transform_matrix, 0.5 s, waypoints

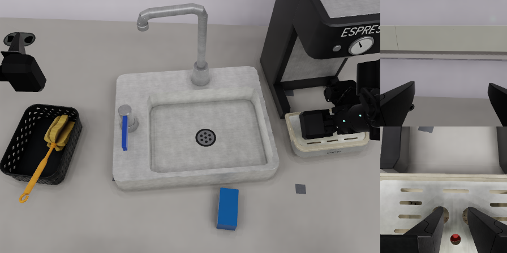R 418 -321 45, 45 9 -89, 18 -98 -1, 28. L 375 329 339, 100 2 -1, 2 -100 -2, 80. Camera -4 -6 710, 52 2 -85, 4 -100 0
right matrix: 0.875 0.176 0.452 0.418 0.151 -0.984 0.093 -0.321 0.461 -0.013 -0.887 0.045; gripper: 0.028
left matrix: 0.012 0.023 1.000 0.375 -0.019 -1.000 0.023 0.329 1.000 -0.019 -0.012 0.339; gripper: 0.080

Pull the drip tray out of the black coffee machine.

right matrix: 0.929 0.178 0.325 0.391 0.165 -0.984 0.067 -0.326 0.332 -0.008 -0.943 0.044
left matrix: 0.012 0.022 1.000 0.375 -0.019 -1.000 0.023 0.329 1.000 -0.019 -0.012 0.339
